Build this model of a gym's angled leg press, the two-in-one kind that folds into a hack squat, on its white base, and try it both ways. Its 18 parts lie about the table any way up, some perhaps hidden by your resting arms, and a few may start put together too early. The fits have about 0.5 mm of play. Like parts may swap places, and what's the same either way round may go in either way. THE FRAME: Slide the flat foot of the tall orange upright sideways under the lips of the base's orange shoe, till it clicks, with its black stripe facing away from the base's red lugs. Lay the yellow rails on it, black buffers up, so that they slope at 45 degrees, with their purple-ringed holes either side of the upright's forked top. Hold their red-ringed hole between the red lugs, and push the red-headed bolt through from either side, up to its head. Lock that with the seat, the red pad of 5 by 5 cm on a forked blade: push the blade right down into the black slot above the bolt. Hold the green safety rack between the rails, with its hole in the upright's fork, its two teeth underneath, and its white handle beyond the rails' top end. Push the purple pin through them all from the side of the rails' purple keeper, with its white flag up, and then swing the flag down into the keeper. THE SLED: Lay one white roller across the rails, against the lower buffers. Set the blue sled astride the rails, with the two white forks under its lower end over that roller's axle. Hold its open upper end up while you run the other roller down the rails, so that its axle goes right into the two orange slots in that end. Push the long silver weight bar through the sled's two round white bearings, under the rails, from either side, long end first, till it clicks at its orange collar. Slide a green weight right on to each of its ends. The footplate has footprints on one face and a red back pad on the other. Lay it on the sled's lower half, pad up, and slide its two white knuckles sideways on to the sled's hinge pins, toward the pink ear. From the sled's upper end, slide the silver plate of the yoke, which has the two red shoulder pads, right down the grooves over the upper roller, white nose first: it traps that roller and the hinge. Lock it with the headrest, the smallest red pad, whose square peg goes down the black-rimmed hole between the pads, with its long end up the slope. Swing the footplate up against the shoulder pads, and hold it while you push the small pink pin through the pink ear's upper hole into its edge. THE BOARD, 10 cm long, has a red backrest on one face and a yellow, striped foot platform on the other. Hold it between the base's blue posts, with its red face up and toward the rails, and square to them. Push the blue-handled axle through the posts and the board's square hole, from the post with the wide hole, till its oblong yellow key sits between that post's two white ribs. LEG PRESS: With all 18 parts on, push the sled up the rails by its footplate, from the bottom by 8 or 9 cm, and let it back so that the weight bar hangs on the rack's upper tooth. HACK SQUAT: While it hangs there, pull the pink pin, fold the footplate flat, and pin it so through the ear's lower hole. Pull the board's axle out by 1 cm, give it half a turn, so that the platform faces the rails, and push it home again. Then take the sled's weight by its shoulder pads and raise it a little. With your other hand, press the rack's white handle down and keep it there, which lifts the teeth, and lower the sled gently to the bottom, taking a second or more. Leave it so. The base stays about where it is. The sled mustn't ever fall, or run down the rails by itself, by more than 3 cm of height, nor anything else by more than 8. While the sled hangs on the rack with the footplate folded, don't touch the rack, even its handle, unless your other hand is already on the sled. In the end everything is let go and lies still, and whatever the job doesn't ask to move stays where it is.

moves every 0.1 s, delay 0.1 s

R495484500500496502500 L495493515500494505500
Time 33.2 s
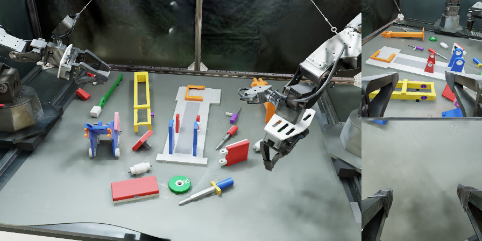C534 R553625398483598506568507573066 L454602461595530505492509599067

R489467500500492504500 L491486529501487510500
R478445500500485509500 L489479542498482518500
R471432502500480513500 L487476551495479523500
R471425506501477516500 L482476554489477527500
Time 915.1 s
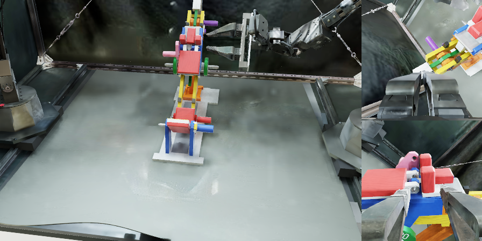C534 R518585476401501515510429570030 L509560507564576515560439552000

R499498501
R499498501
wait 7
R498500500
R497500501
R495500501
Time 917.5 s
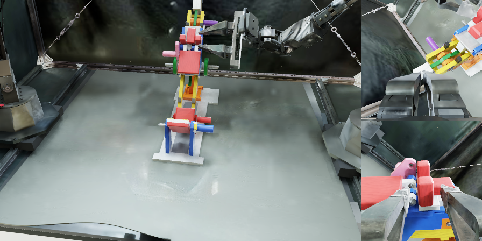C534 R513584477401501515510428569030 L509560507564575515559439552000

R496500500
R495500501
R496500502
R497500501
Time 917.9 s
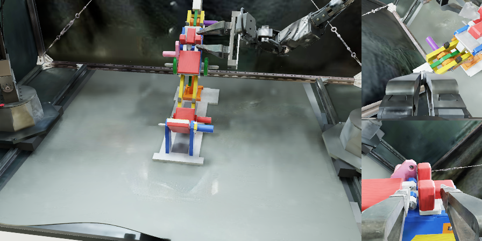C534 R511584477401501515509428569030 L509560507564575515559439552000

hold
hold
hold
hold
R500499500500500500489
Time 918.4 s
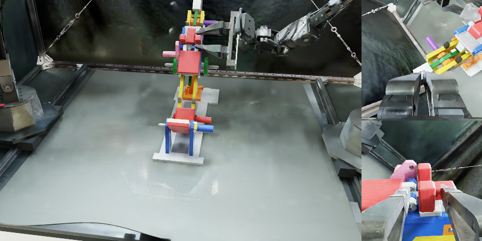C534 R511584477401501515510428569030 L509560507564575515559439552000

R500499500500500500489
R501500500500500500494
R501500500
R501500500
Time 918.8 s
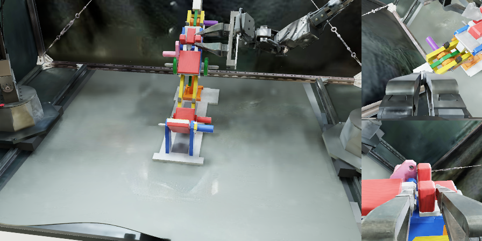C534 R511584477401501515509428569019 L509560507564575515559439552000

R501500500
R501498501
R501496503
R502494505500499501500
R503492507
R503491508
R503491509
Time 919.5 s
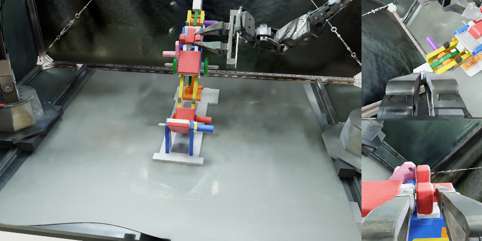C534 R510583478401501513508428569019 L509560507564575515559439552000

R504490509
R505489511
R505490511
R504491510
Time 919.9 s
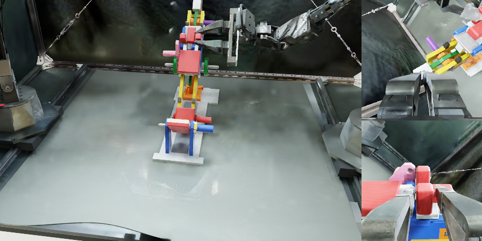C534 R510583478401502512506428569019 L509560507564575515559439552000

R504490510
R504490510
R504490510501502502500
R504490509
R504490510501503502500
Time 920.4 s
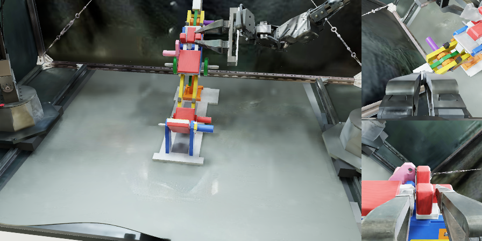C534 R510583478401503511506428569019 L509560507564575515559439552000

R504491510500503502500
R504490509500503502500
R504491509500503502500
R504490509500503502500
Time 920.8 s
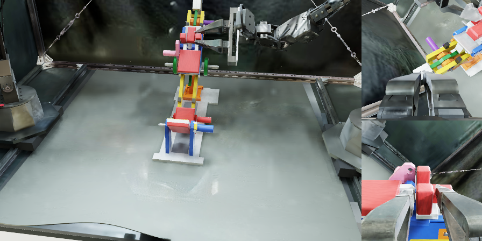C534 R511583478401503511506427569019 L509560507564575515559439552000

R504491509500502502500
R504491509500502502500
R504491509500503503500
R504491509500503503500
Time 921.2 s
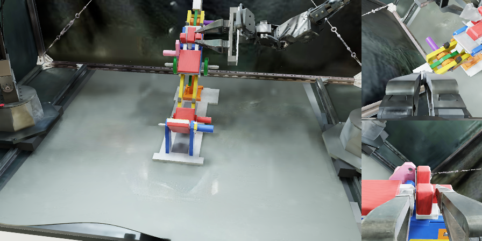C534 R511583478401503511505428569019 L509560507564575515559439552000

R503491509500502503500
R504493508
R504492508501502502500
R503493508
R503493508500502502500
R504493509500503502500
R504493509500503502500
R504493509500502502500
R504493508
R503493508
R503493509500503502500
R504492509500503502500
R504493509500503502500
R503493508
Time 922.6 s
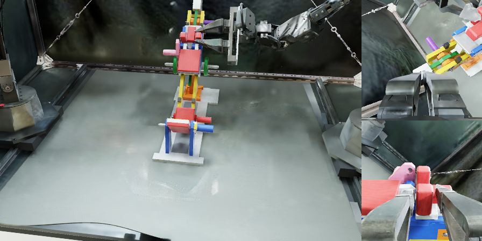C534 R511582478401503511506428569019 L509560507564575515559439552000

R504493509500502502500
R504493508
R503493508
R503493509500503502500
R503493509500503502500
R504493509500503502500
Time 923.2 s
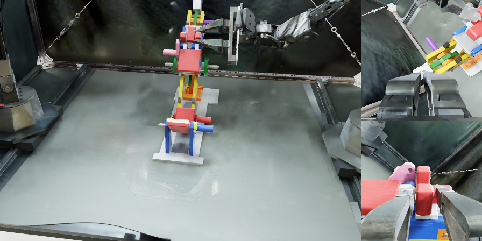C534 R511582478401503511506428569019 L509560507564575515559439552000

R504493508
R504493508
R504492510
R504490511
R504489511
R504488513
R505488513501503502500
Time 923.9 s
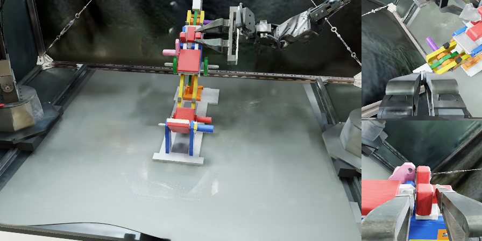C534 R510582478401503511505428569019 L509560507564575515559439552000

R505488512501503502500
R505488512501503503500
R505489512500503503500
R505489512500503503500
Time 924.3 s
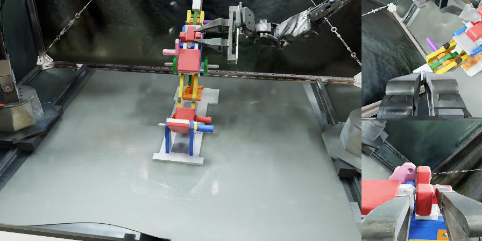C534 R510582479401503511505427569019 L509560507564575515559439552000

R505489512500503503500
R505489512500503503500
R505489512500503503500
R504489511500503503500
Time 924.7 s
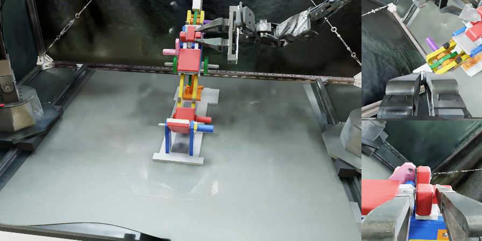C534 R510582479401503511505428569019 L509560507564575515559439552000

R504489512501503503500
R504489511501503503500
R505489511500503503500
R505490511501503502500
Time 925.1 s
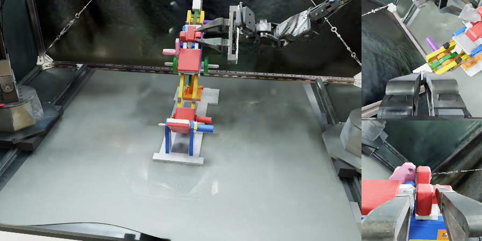C534 R510582479401503511505428569019 L509560507564575515559439552000

R505489511500503503500
R505489511500503503500
R505489511500503503500
R505489511500503503500
R505489511500503503500
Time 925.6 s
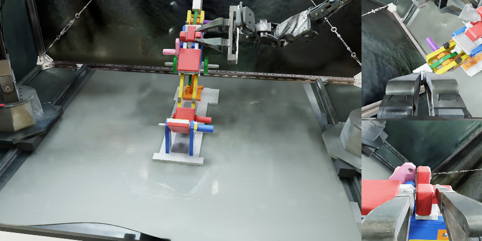C534 R511582479401503511505428569019 L509560507564575515559439552000

R504490511501503502500
R503493508
R502497504
R501500502
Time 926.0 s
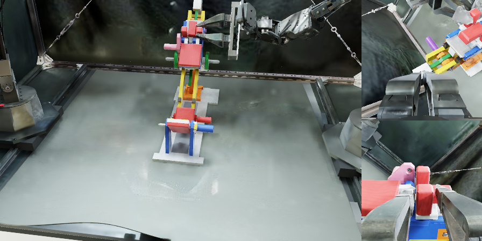C534 R511579481401501513508427568019 L509560507564575515559439552000

hold
hold
hold
L505504500
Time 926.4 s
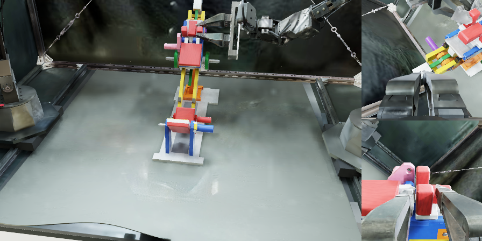C534 R511579481401501513508427568019 L509560507564575515559439552000

L509510502
L512515503
L512517503
L510514501
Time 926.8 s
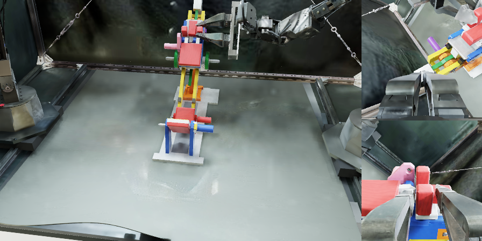C534 R512579481401501513508427568019 L511562508565575516559438552000

L508513501
L507512502
L506512502
L505512502
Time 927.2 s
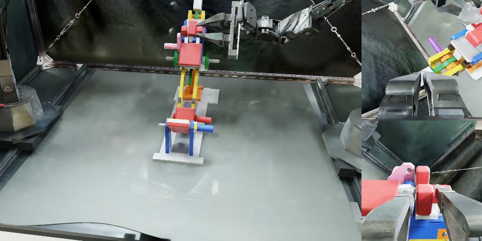C534 R512579481401501513509427568019 L513564509565574516558438552000

L504511503
L503512504
L502511503
L501510503
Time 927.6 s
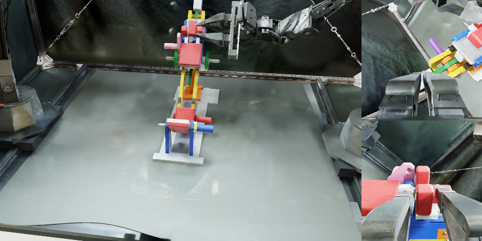C534 R512579481401501513509427568019 L515566509565574516558438552000

L500509503
L499509503
L499509503
L499508503
L499508502
L499508502
L499508502
L499508502
L500507503
L499508502
L499508502
L499508502
L499508502
L499508502
L500507503
L500507503
L500506502
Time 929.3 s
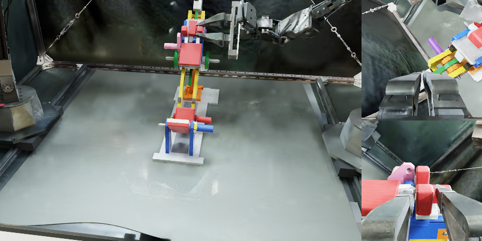C534 R512579481401501513509427568019 L515567509565574516559438552000

L500505501
L499504501
L499504501
L500505501
L500505501
L499504501
L499504501
L500507503
L500508504
L500509506
L500510506
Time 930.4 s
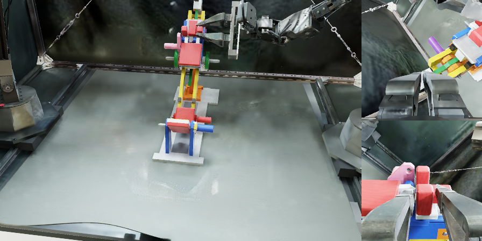C534 R512579481401501513509427568019 L515567510565574516559438552000

L500511506
L500510506
L500510506
L500511506
